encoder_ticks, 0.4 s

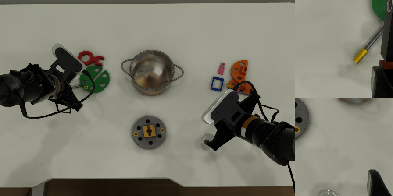R joints 19 95 -19 -26 -24 -7, 272 -170 122, 53 38 -76, 75 -63 20, 30. L joints -17 105 -45 39 17 -17, 340 235 92, 36 4 -93, -56 -79 -25, 16. Camera 6 -3 885, 37 1 -93, 3 -100 0
2269,3128,1829,1750,1778,1972,30,1857,3240,1537,2493,2237,1859,16

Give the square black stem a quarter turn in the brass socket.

2425,3152,1773,1749,1721,1799,29,1800,3263,1608,2585,1901,2099,10
